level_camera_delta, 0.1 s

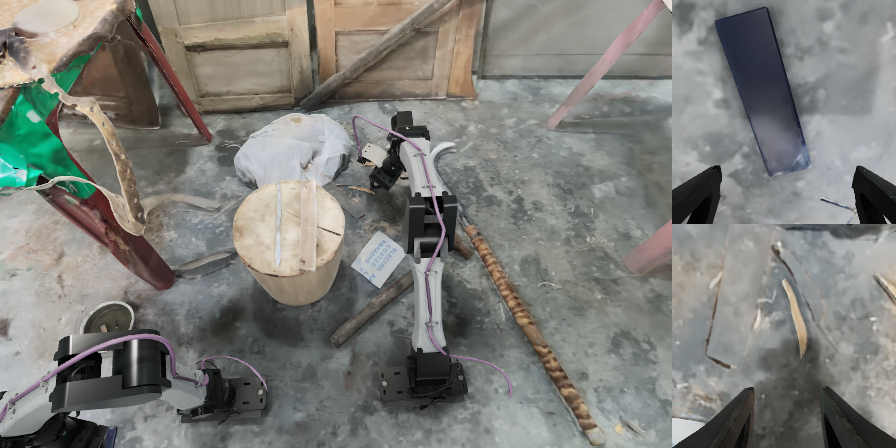R 102 869 674, -34 92 21, 52 -1 86, 38. L -545 890 11, -6 98 -18, -98 -3 18, 75. Camera 968, -2 85 52, 100 2 0

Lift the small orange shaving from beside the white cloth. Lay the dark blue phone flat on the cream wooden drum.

R500518508501490505499 L509499483498484498501
